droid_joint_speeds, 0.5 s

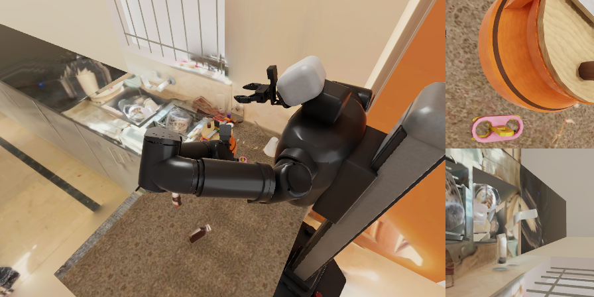R joints 3 -16 -15 -156 -43 72 -14, 481 -216 318, 95 17 -27, 17 -98 -2, 92. L joints 54 134 34 -141 109 14 29, 328 62 149, 32 -43 -84, -81 -59 -1, 71. Camera -93 565 987, 43 -50 -75, -76 -65 0

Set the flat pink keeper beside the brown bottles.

[0.00, 0.00, 0.00, 0.00, 0.00, 0.00, 0.00, 0.00, 0.59, 0.67, 0.36, 0.33, 0.26, -0.25, 0.41, 0.24]
